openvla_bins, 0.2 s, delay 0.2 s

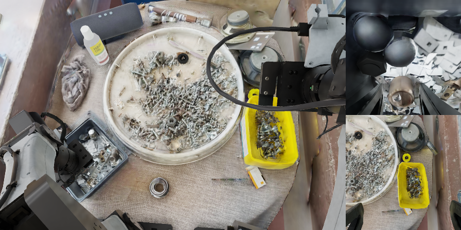R 203 -47 439, 7 -13 99, 100 5 -7, 98. L -241 142 695, 5 36 93, 70 -68 23, 43. Camera 718, -4 -35 -93

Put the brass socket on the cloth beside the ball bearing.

128 128 128 128 128 128 255 129 128 128 128 128 128 38
